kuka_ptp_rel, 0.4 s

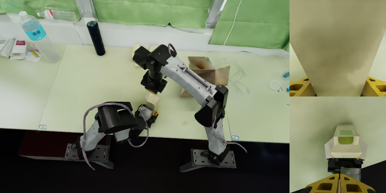R joints 50 122 127 -94 0 79, 262 2 192, 2 3 -100, -49 -87 -4, 0. L joints -67 125 23 85 -37 -11, 240 3 24, 85 -47 -24, -48 -88 -2, 52. Camera -124 31 880, 46 1 -89, 4 -100 1

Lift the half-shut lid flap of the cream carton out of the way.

R: PTP_REL {A1 -4.48, A2 2.21, A3 -2.85, A4 2.06, A5 0.22, A6 -6.40}
L: PTP_REL {A1 0.07, A2 0.00, A3 0.00, A4 0.02, A5 0.08, A6 0.00}
L: GRIP(48.7)
